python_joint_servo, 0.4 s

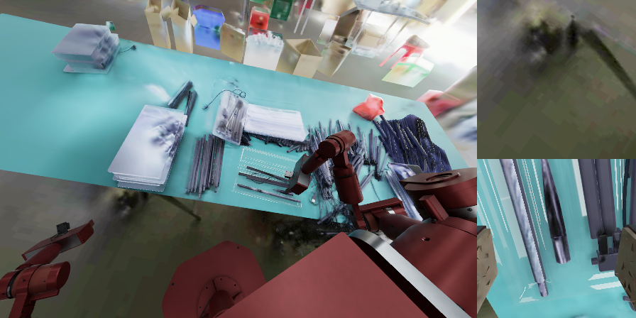R joints 121 -58 -83 -110 36 124 -35, 332 -453 98, 0 1 -100, 65 -76 0, 51. L joints 62 90 -74 -78 8 52 -20, 549 395 -26, 61 -1 -79, 1 -100 2, 74. Base. Head -28 60. Camera 218 -36 742, 42 -34 -84, -44 -89 13
right.servo_j([2.104, -1.014, -1.441, -1.922, 0.625, 2.163, -0.606])
right.gripper.move(0.051)
left.servo_j([1.090, 1.570, -1.300, -1.359, 0.138, 0.903, -0.345])
left.gripper.move(0.074)
base.move(0.000, 0.000, 0.000)
head.move(-0.489, 1.049)

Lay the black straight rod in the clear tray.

right.servo_j([2.002, -0.907, -1.217, -1.938, 0.724, 2.199, -0.587])
right.gripper.move(0.074)
base.move(0.000, 0.000, -0.001)
